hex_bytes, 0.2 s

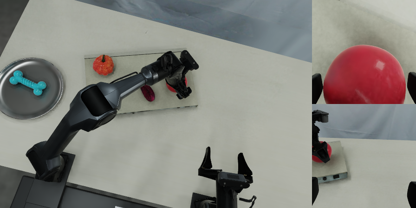R 297 757 101, 13 24 96, 99 5 -15, 100. L 170 869 386, 25 96 16, 53 0 -85, 99. Camera 953, 10 94 32, 99 -11 0

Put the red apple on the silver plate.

8008008008008008000007FE8068037FF7F980C0A6
